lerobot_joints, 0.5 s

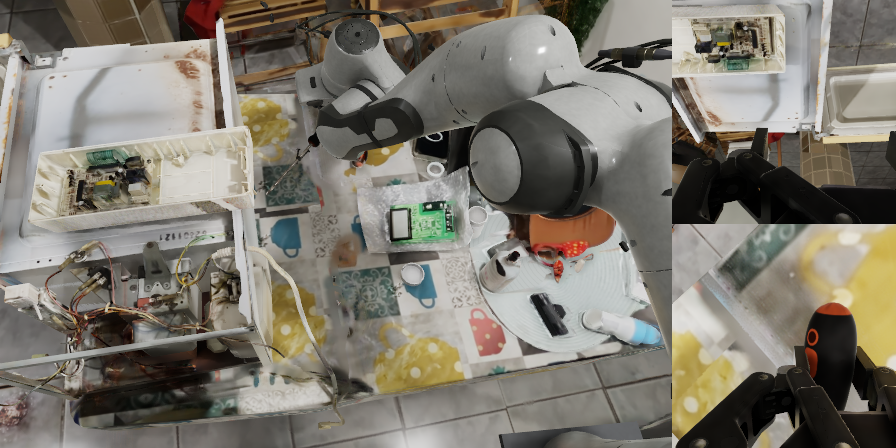R joints 14 73 8 -69 -25 157 -104, 742 -76 64, 30 5 -95, -61 -76 -23, 37. L joints 3 -62 8 -161 2 127 6, 352 402 582, 49 -2 -87, 0 100 -2, 89. Camera 65 10 904, 45 -8 -89, -9 -100 4
{"right_j1.pos": 14.1, "right_j2.pos": 73.0, "right_j3.pos": 8.2, "right_j4.pos": -68.7, "right_j5.pos": -25.1, "right_j6.pos": 157.4, "right_j7.pos": -104.1, "right_grip.pos": 41, "left_j1.pos": 2.7, "left_j2.pos": -62.4, "left_j3.pos": 8.0, "left_j4.pos": -160.6, "left_j5.pos": 2.5, "left_j6.pos": 127.2, "left_j7.pos": 5.9, "left_grip.pos": 100}

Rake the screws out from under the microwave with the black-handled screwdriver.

{"right_j1.pos": 16.0, "right_j2.pos": 79.7, "right_j3.pos": 7.4, "right_j4.pos": -59.9, "right_j5.pos": -24.0, "right_j6.pos": 155.6, "right_j7.pos": -101.5, "right_grip.pos": 0, "left_j1.pos": 2.7, "left_j2.pos": -62.4, "left_j3.pos": 8.0, "left_j4.pos": -160.6, "left_j5.pos": 2.5, "left_j6.pos": 127.2, "left_j7.pos": 5.9, "left_grip.pos": 100}
